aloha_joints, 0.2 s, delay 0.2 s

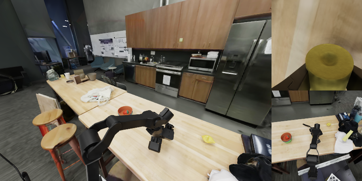R joints -25 100 77 -42 -13 60, 390 -141 45, 46 2 -89, -88 -12 -46, 29. Camera -45 -255 566, 77 46 -43, 50 -87 -4
[-0.440, 1.740, 1.344, -0.739, -0.219, 1.055, 0.34]

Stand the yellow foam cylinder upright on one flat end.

[-0.339, 1.500, 0.905, -0.152, -0.003, 0.603, 0.35]
